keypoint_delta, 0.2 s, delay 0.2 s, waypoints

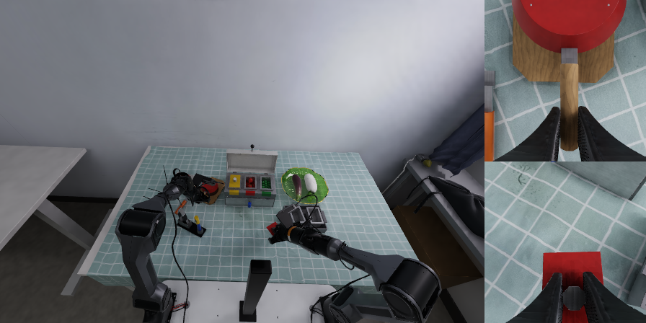R 161 775 367, -30 79 53, 86 -2 51, 16. L -184 793 519, 13 94 31, 93 0 -37, 13. Camera 865, 2 71 70, 100 -2 0

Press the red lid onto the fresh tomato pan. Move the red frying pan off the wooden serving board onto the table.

R445433572539497528518497505 L522424447478501510501501495
